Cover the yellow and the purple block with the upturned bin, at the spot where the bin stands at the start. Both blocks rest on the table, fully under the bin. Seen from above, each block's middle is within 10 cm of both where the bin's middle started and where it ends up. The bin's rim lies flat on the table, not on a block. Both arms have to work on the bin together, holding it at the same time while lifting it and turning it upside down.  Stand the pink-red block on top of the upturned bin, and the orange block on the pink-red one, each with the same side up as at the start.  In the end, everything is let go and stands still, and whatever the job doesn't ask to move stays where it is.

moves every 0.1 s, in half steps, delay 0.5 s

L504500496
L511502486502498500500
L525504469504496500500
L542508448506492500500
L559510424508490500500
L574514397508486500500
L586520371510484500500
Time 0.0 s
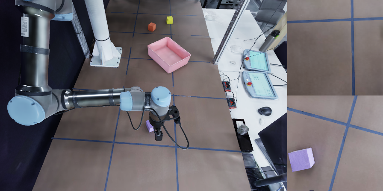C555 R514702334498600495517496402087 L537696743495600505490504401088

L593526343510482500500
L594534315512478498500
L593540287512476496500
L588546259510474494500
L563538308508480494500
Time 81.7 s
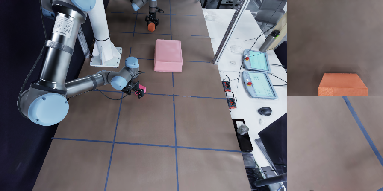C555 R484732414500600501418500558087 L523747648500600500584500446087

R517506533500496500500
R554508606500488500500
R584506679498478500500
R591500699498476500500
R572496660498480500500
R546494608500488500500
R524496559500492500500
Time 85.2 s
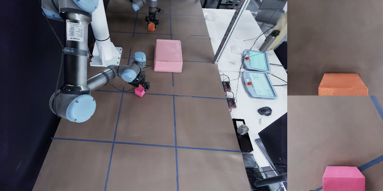C555 R494743436500600500416500554087 L523747648500600500584500446088

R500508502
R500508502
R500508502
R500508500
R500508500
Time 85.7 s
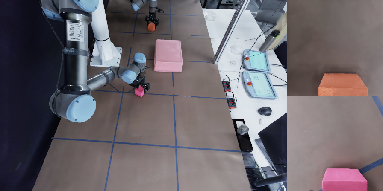C555 R494745435500600500416500554087 L523747648500600500584500446088

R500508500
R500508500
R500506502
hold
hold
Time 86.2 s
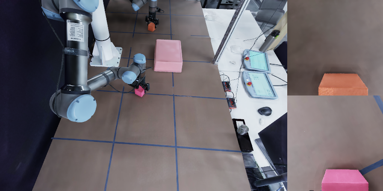C555 R494746435500600500416500554087 L523747648500600500584500446088

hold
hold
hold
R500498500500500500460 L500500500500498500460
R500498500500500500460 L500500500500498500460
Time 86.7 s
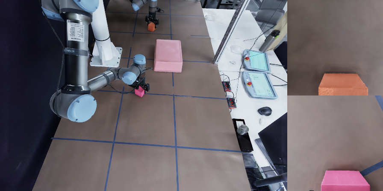C555 R494747435500600500416500554087 L523747648500600500584500446088

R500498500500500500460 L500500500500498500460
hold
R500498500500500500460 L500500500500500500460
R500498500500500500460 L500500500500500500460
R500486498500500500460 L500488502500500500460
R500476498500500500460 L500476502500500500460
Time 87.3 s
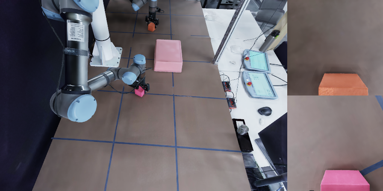C555 R494747435500600500416500554079 L523747648500600500584500446082

R500464498 L500464502500500500460
R500458498 L500456502
R500454498 L500452500
R500452498 L500452500
R500452498 L500450500
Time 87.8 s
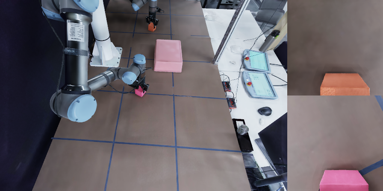C555 R494747435500600500416500554060 L523747648500600500585500447058

R500454498 L500452500
R500454500 L500452500
R500452500 L500452502
R500452500 L500452502
R500452498 L498452502
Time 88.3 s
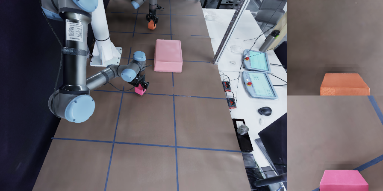C555 R494740435500600500416500554060 L524740648500600500585500447058

R500452498 L498452500
R500452498 L498452500
R500450498 L500450500
R500452498 L500452500
R500452500 L500450500
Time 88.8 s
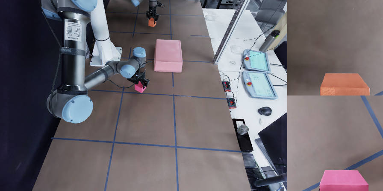C555 R494733435500600500416500554060 L524733649500600500585500447058

R500452500 L500450502
R500462500 L500462502
R500474500 L500474502
R500484500 L498484500
R500492500 L498492500
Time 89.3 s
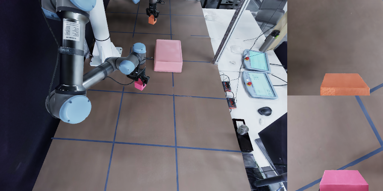C555 R494726435500600500416500554060 L524726648500600500585500447058

hold
hold
hold
hold
hold
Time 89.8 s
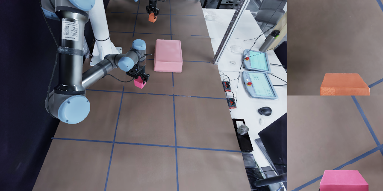C555 R494720435500600500416500554060 L524720649500600500585500447058

hold
hold
hold
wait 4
R506504506
R525508527500498500490
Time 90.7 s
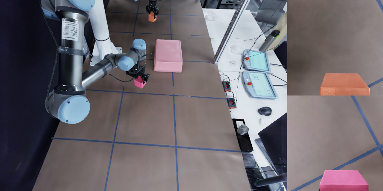C555 R494720435500600500416500554060 L523720649500600500585500447058

R552514558500494500490
R583518597500488500490
R615514640500484500490
R640504679500480500490
R656484711500476500490
R622480672500482500490
R623460686500480500490
R619440694500480500490
R619420706500480500490
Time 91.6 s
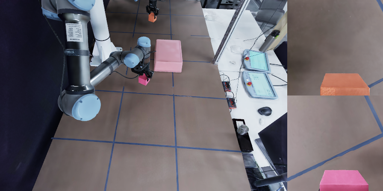C555 R503722446500600500414500550060 L523720649500600500585500447058

R611406704500480500490
R592406681500482500490
R569420640500488500490
R543444591500492500490
R526464553
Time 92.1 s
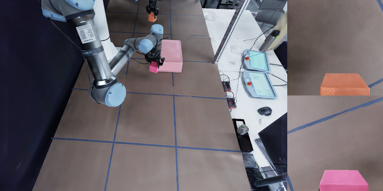C555 R523719475500600500409500541060 L523720649500600500585500447058

R513480526
R506490512
R504494504
hold
hold
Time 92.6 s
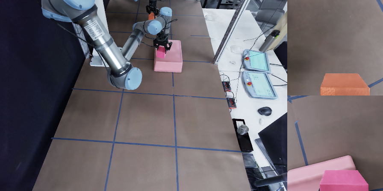C555 R536707500500600500406500533060 L523720649500600500585500447058

hold
R510506512500496500490
R534520545500488500490
R563538590500478500490
R591552635500468500490
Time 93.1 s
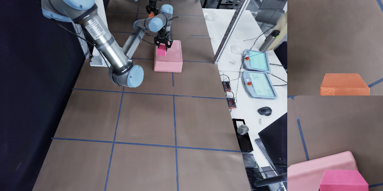C555 R537706502500600500405500532060 L523720649500600500585500447058

R602560663500460500490
R600556665500460500490
R579544639500466500490
R551530596500476500490
R528518559500486500490
R513510532500492500490
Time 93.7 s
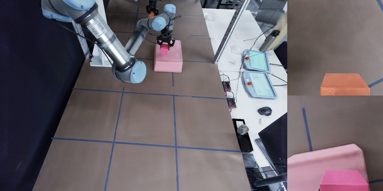C555 R544709511500600500403500525060 L523720649500600500585500447058

R505506518
R500504510
R498502506
R498502504
hold
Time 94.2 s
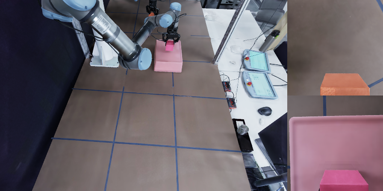C555 R555715529500600500400500510060 L523720649500600500585500447058

hold
hold
hold
hold
R500504498
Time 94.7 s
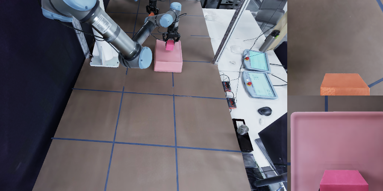C555 R556715531500600500400500509060 L523720649500600500585500447058

R500508498
R500512498
R500516498
R500518496
R500518498
R500516498
R500516498
R500514496
R500514496
R500512496
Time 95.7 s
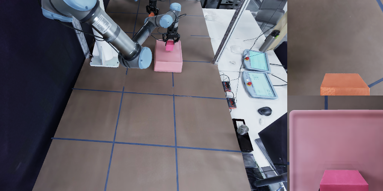C555 R556717531500600500400500508060 L523720649500600500585500447058

R500512496
R500512496
R500512498
R500512498
R500512498
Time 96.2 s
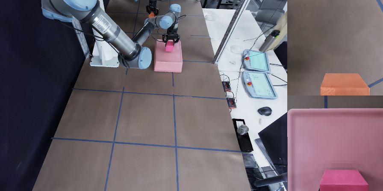C555 R556719531500600500400500508060 L523720649500600500585500447058

R500512496
R500512496
R500510496
R500508496
R500506498
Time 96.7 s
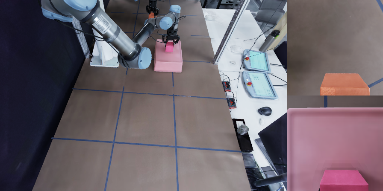C555 R556720531500600500400500508060 L523720649500600500585500447058

R500504498
R500504498
hold
hold
hold
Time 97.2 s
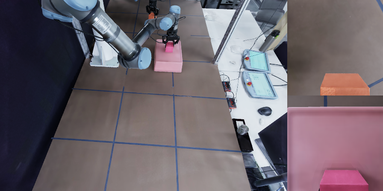C555 R556721531500600500400500508060 L523720649500600500585500447058

hold
R500500500500500500527
R500498500500500500527
R500498500500500500527
R500498500500500500527
R500486500500500500522
